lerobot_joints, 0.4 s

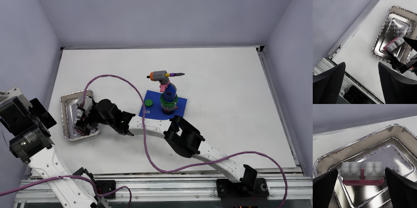R joints 64 157 128 18 -12 -3, 288 372 73, 23 95 -20, 97 -24 -1, 86. L joints 40 46 67 -60 0 0, 166 444 274, 59 49 -64, 64 -77 0, 59. Camera -155 47 969, 50 -1 -87, -1 -100 1
{"right_j1.pos": 64.0, "right_j2.pos": 156.8, "right_j3.pos": 127.9, "right_j4.pos": 17.7, "right_j5.pos": -11.6, "right_j6.pos": -2.8, "right_grip.pos": 99, "left_j1.pos": 39.9, "left_j2.pos": 45.9, "left_j3.pos": 67.5, "left_j4.pos": -59.9, "left_j5.pos": 0.4, "left_j6.pos": 0.0, "left_grip.pos": 69}

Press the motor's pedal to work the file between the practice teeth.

{"right_j1.pos": 63.4, "right_j2.pos": 142.2, "right_j3.pos": 113.3, "right_j4.pos": 22.3, "right_j5.pos": -12.1, "right_j6.pos": -3.0, "right_grip.pos": 100, "left_j1.pos": 39.9, "left_j2.pos": 45.9, "left_j3.pos": 67.5, "left_j4.pos": -59.9, "left_j5.pos": 0.4, "left_j6.pos": 0.0, "left_grip.pos": 69}
